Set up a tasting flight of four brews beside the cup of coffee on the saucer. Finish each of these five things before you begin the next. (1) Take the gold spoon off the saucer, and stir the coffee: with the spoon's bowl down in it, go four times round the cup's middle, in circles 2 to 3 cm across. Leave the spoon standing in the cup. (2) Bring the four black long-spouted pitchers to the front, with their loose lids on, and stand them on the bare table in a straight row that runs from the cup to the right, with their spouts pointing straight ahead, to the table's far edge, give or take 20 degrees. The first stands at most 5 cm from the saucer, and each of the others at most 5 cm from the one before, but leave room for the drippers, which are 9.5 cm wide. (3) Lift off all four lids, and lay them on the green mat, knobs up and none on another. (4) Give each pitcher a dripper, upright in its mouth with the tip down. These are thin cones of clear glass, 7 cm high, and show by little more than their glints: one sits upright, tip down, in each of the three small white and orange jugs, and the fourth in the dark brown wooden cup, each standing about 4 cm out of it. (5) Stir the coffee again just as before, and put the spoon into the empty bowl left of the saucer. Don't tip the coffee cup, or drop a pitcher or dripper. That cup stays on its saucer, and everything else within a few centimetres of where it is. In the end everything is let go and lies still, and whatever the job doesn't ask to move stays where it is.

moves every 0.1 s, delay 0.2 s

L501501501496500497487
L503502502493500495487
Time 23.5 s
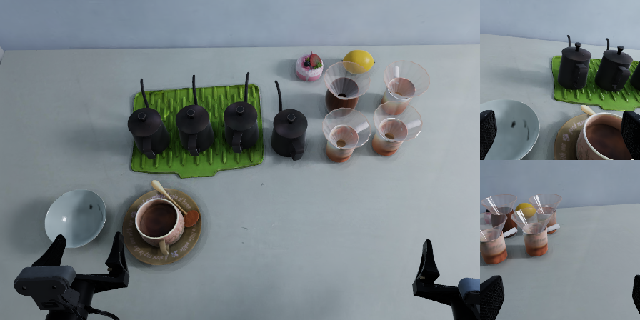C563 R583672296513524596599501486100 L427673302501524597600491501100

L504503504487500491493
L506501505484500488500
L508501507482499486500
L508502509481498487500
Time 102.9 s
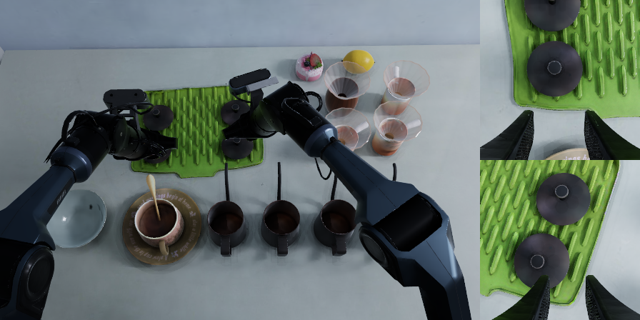C563 R502686366478590539593508535027 L442686349500594533600499504041

R535480502499505506500 L508477463492489500500
R537485502500505506500 L506480469493490500500
R539488502500505506500 L505484475494492500500
R540493502500504506500 L503490487497495500500
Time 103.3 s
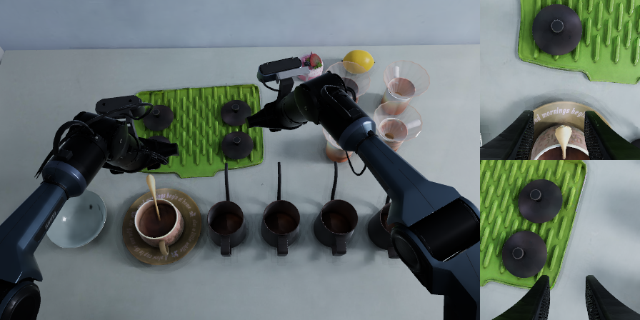C563 R513680366475589539594513530027 L444679338497597526599499515041

R540495502499504507500 L502494495
R540499502499504507500 L502497500
R540501502500504506500 L502497502
R541502502500504506500 L502497502
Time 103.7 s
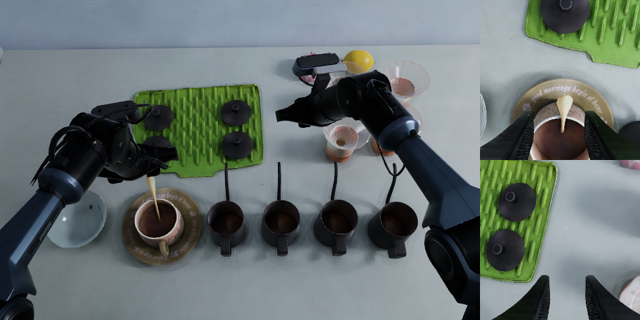C563 R528677366471587540595521524027 L444677335496597523598500519041

R541502502500505506500 L501497502
R541502503500505506500 L501499501
R540502503500505506500
R541502502500504506500
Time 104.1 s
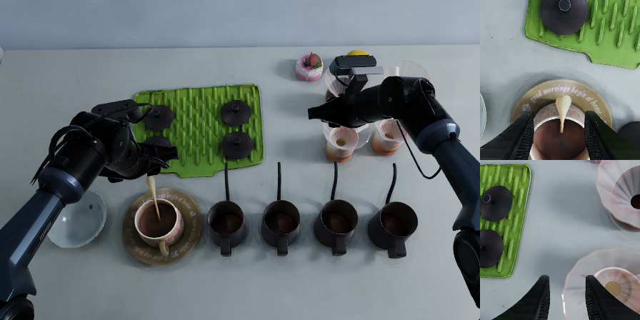C563 R542678366468585542595527518027 L444677335496597523598500519041

R541502502500504506500
R541502501500504506500
R540502501500504506500
R540503499499504506500
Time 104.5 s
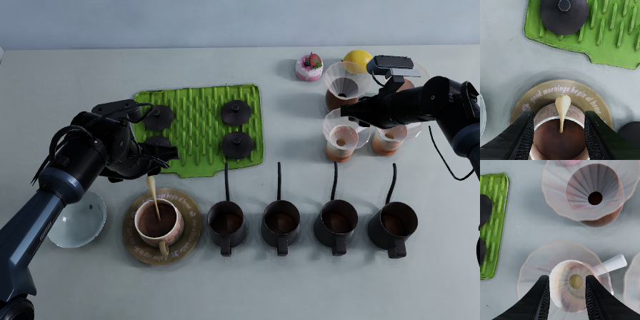C563 R554678366465583544594532513027 L444676335496597523598500519041

R539503498499503506500
R539503497498503507500
R536503497498502506500
R525504497498501505500
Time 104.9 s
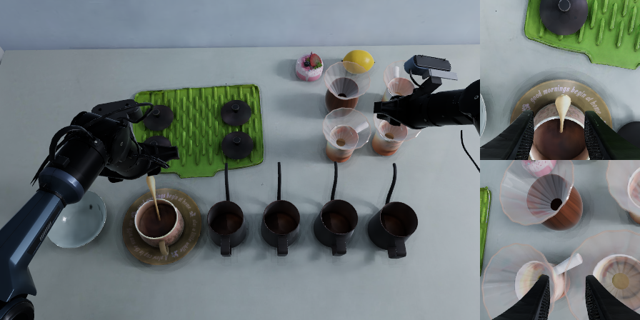C563 R570678366463580548592538508027 L444676335496597523598500519041

R519505497498501505500
R516505498498501505500
R515506498498500504500
R514506498497500504500
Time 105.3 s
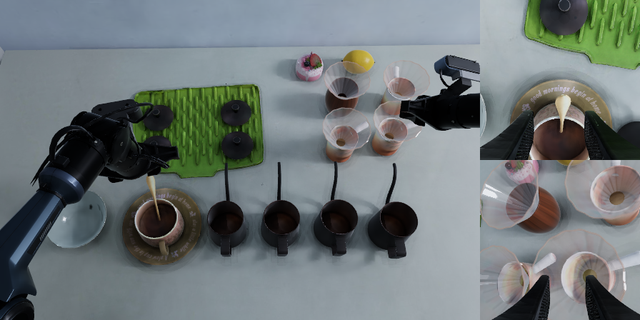C563 R577678366463578550591540505027 L444676335496597523598500519041

R511505499498500504500
R508504499498499503500
R507503500499499503500
R507503500499499503500
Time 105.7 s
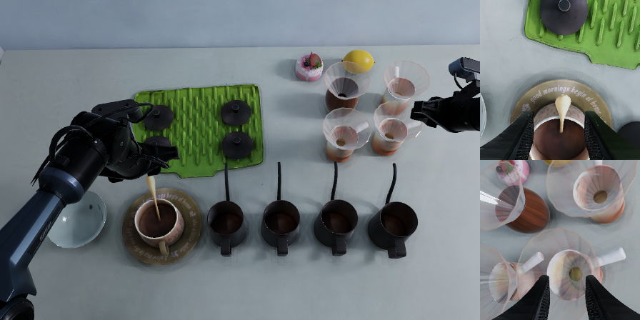C563 R582679365462578549590543503027 L444676335496597523598500519041

R507503500499500503500
R506503500499500503500
R503503500499499503500
R501503500499499502500
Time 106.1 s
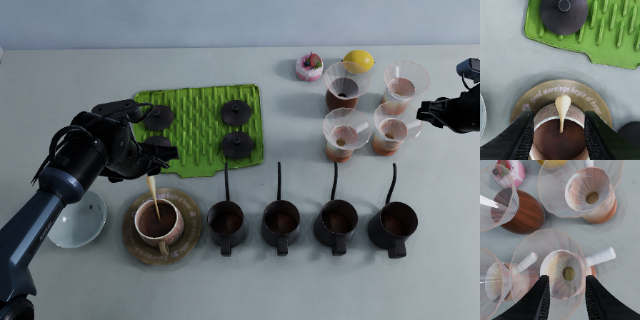C563 R585679365461578550590543502027 L444676335496597523598500519041

R499502500499498502500
R498502500
R498503500
R499503500
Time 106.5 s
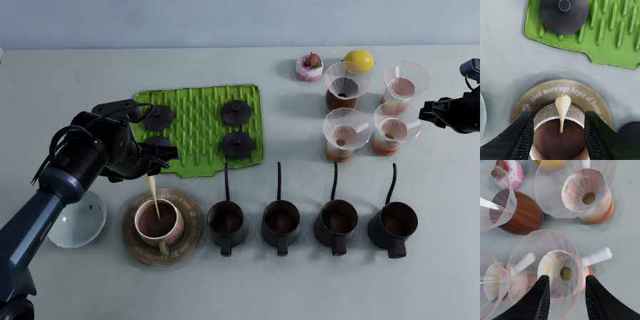C563 R585679365461577550590544502027 L444676335496597523598500519041

R499502500
hold
hold
hold
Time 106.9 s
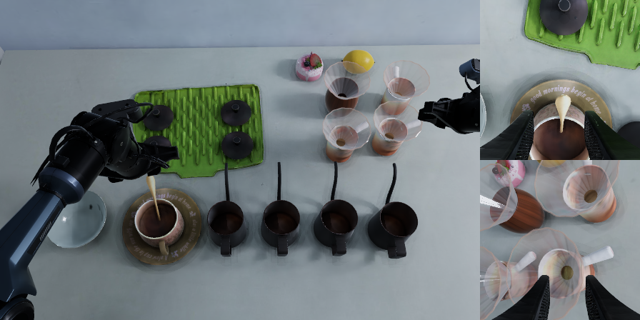C563 R585679365459577549589545503027 L444676335496597523598500519041

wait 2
R500508503
R501515505
R499520506
R498520506
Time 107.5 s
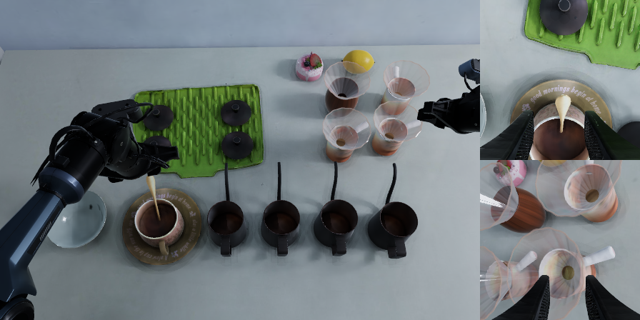C563 R584681366458577548589546504027 L444676335496597523598500519041

R497519505
R497517504
R496515503
R496511502
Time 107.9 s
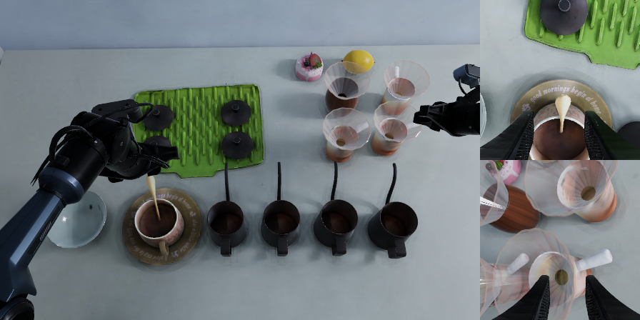C563 R585687367458577548589546503027 L444676335496597523598500519041

R496510502
R495510502
R494511502
R494511501
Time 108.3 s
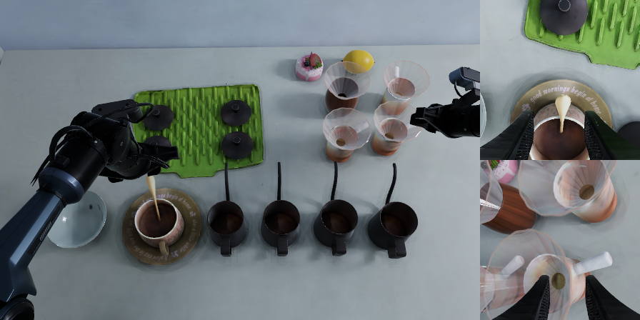C563 R584688368458577548589546503027 L444676335496597523598500519041

R495509500
R497507500
R498505500
R498504500
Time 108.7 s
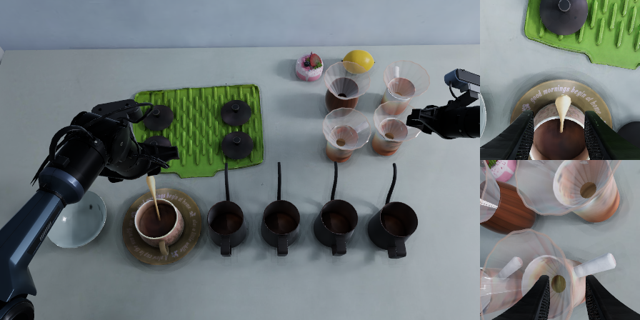C563 R583690368458577548589546503027 L444676335496597523598500519041

R498504500
R498504500
R498504499
R499503499
hold
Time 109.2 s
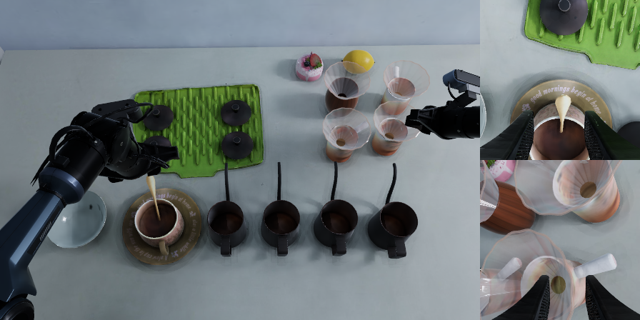C563 R582691368459577548589546503027 L444676335496597523598500519041

hold
hold
hold
R500499500500501500473
R500499500500501500473
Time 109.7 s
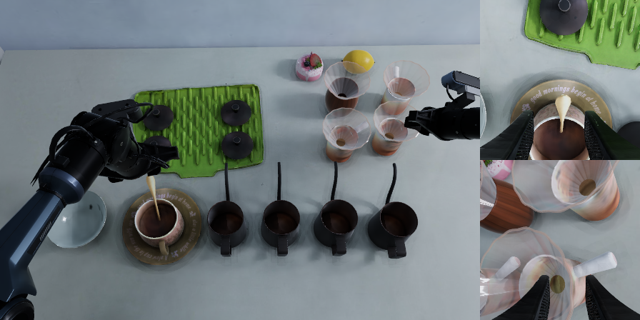C563 R582691368459577548589546503027 L444676335496597523598500519041

R500499500500500500486
R501499500500500500494
R501500500500500500494
R501500500499500500494
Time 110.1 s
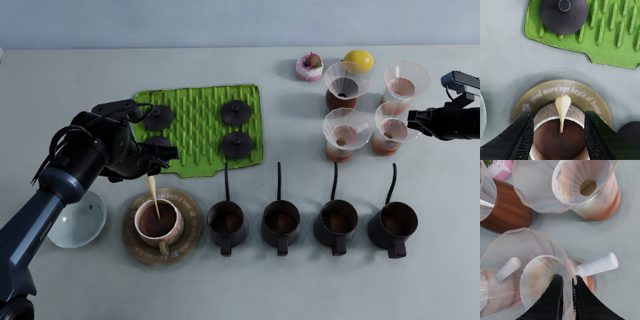C563 R582691368459577548589546503007 L444676335496597523598500519041

R502491500
R504483500
R507470501
R507459501
R508451500
R508449498
